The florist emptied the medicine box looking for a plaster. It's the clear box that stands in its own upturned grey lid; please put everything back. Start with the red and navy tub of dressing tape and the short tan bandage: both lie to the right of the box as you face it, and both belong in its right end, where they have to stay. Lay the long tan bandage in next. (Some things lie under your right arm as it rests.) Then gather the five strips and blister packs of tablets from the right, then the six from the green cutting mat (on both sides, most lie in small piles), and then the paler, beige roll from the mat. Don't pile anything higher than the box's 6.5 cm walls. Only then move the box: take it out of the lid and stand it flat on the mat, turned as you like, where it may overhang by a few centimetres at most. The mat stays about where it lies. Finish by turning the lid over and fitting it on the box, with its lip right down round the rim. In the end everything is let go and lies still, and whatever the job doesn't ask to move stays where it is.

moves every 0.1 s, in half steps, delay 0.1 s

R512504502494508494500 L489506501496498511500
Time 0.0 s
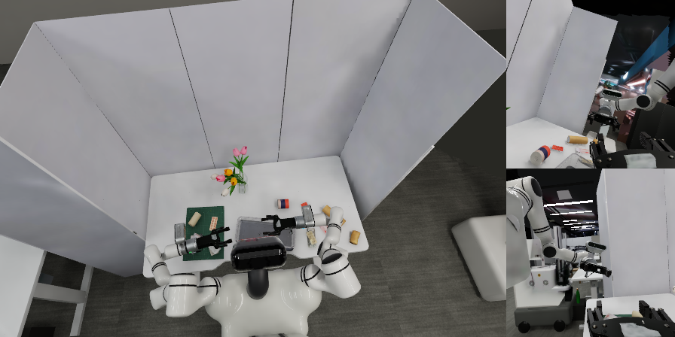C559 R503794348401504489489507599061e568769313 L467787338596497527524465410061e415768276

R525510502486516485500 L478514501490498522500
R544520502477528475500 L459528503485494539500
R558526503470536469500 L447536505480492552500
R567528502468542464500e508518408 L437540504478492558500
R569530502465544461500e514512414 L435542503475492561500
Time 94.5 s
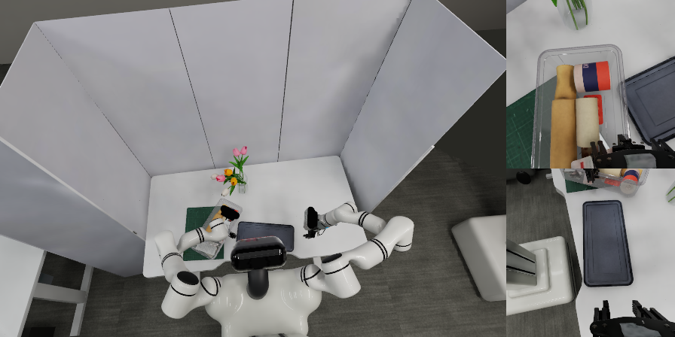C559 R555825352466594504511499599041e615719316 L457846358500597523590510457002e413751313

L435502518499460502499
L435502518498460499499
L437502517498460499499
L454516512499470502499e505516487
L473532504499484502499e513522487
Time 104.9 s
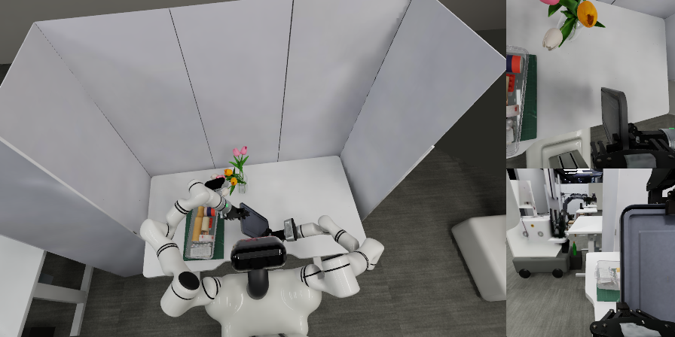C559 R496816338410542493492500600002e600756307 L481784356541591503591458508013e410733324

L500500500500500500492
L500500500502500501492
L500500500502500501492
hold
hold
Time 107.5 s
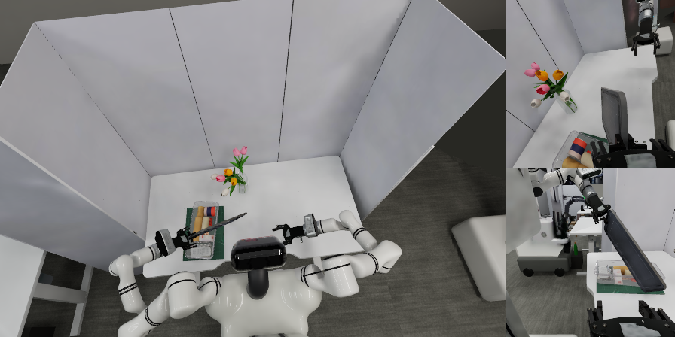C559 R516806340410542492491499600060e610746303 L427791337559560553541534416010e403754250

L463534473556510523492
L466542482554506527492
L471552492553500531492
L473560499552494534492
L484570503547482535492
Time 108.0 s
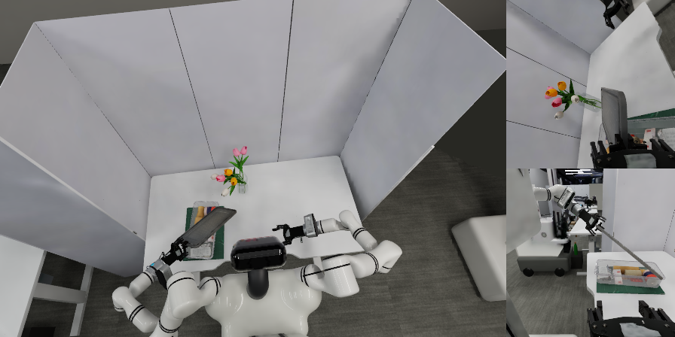C559 R516806340410542492491499600060e610746303 L417803332550543576515582444010e422762242

L496576507543472534492
L516576508533462528492
L530570510526454522492
L532550507517460512492e565482469
L517532499508468503492
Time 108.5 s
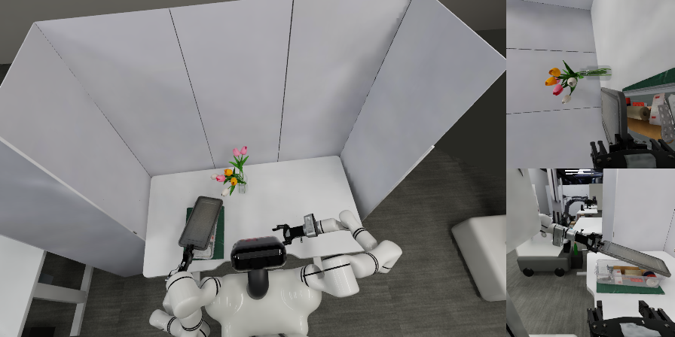C559 R516806340410542492491499600060e610746303 L420821334515525596497597475010e446768244

L499512497504482501492
L499504497501494496492
hold
hold
hold
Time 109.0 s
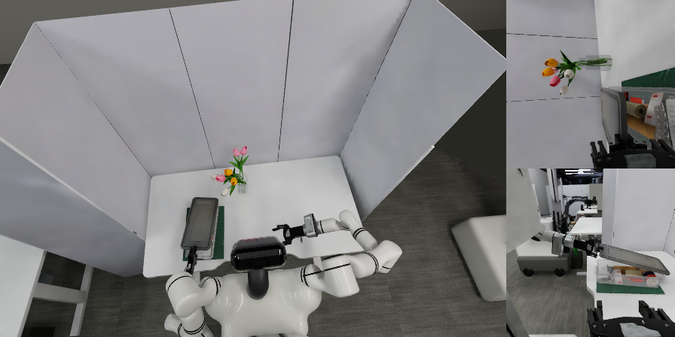C559 R516806340410542492491499600060e610746303 L421825334505523597499597477010e449765240

hold
hold
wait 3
L504518495
L506536487498500499492
L506536489
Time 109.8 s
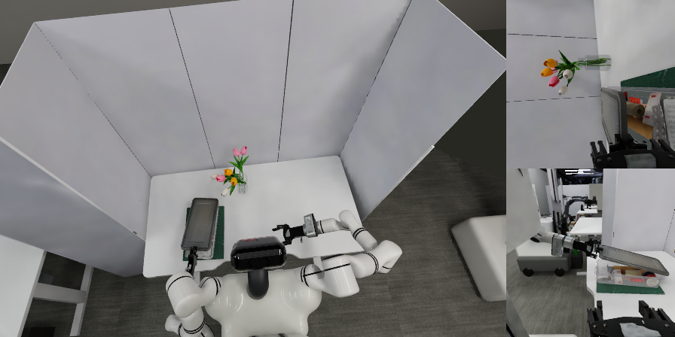C559 R516806340410542492491499600060e610746303 L422827333504523597499597477010e448766241

L500530494
L500530487496500501492e471500499
L499536478489500501492e480492485
L498544476484500499491
L498548480483500501491
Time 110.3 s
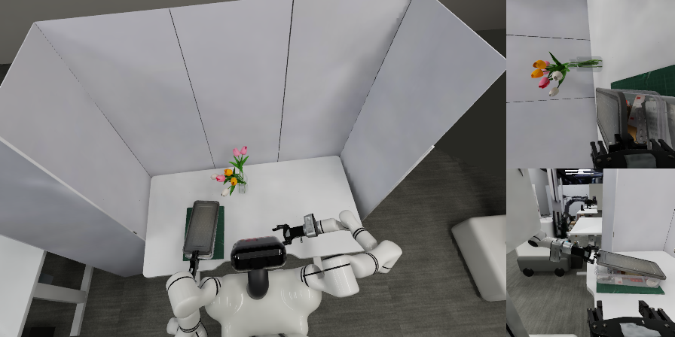C559 R516806340410542492491499600060e610746303 L422835330505526596499597474011e443767243

L503544486487500502490
L504544489487500500490
L502528494492500499490
L501514496e491498497
L501508496e491496495
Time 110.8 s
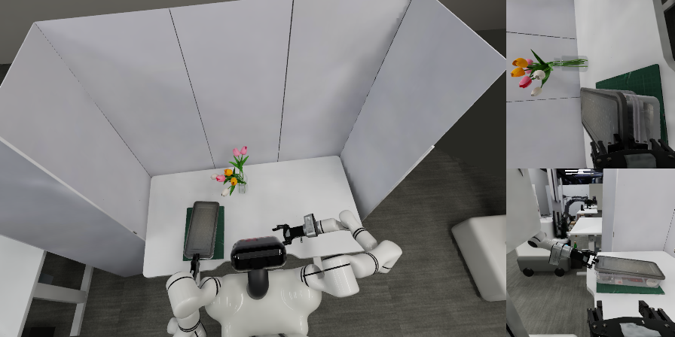C559 R516806340410542492491499600060e610746303 L422842328504534594499594466013e442767243

L501506496
L502506494
L502506494
L501504496
L501504498
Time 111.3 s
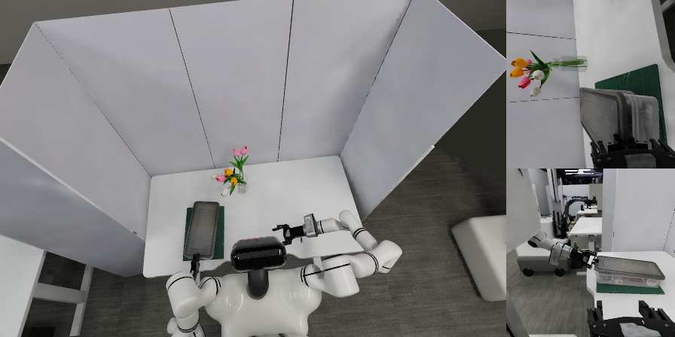C559 R516806340410542492491499600060e610746303 L422843328504534594499594466013e441767242

hold
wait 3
L500498500500500500514
L500496500500500500505
L500494494
L500494487
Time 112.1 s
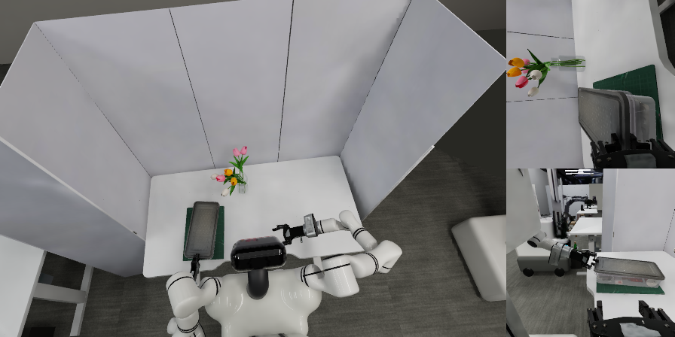C559 R516806340410542492491499600060e610746303 L422843327504535593499593465019e441767242

L499498485
L497500484e480498497
L494494479e482492490
L494486473
L495458471502500501511
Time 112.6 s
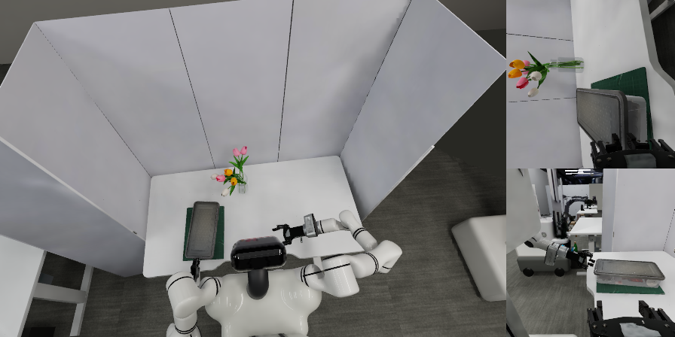C559 R516806340410542492491499600060e610746303 L422844321504536593499593464018e439765240

L499434472502500501511
L497444472499500502540
L498460476498500499534
L499478489500500500522
L501492496502500501506
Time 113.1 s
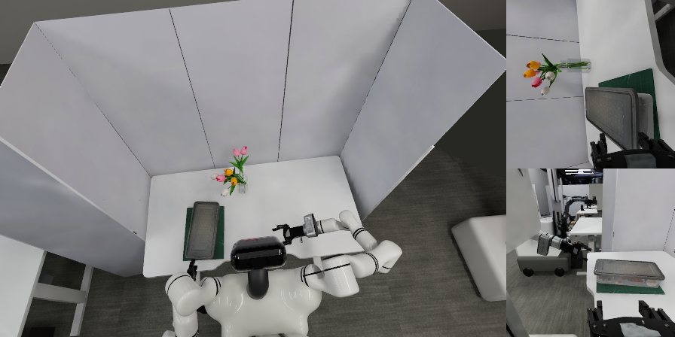C559 R516806340410542492491499600060e610746303 L421832316504535593499594465057e443757229

L501496503e491496495
L501494504e491494495
L499494504
L499494504
L499496502
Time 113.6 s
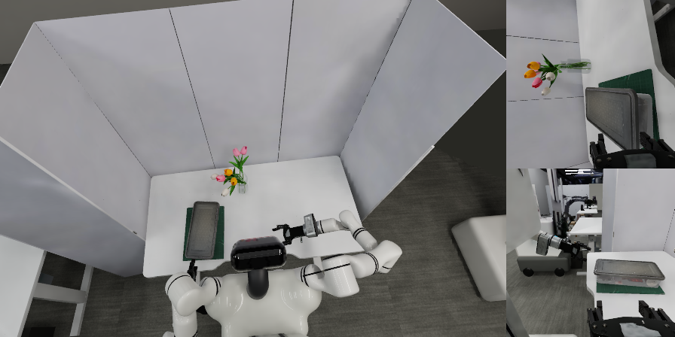C559 R516806340410542492491499600060e610746303 L421832315505535594499594465060e442757229

hold
hold
hold
hold
hold
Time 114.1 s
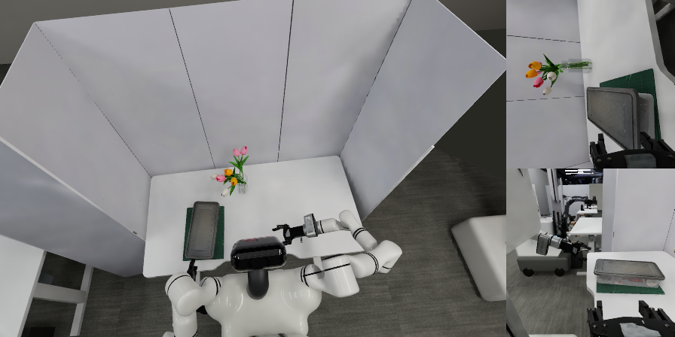C559 R516806340410542492491499600060e610746303 L421831315504534594499594466060e442757229

hold
hold
hold
hold
hold
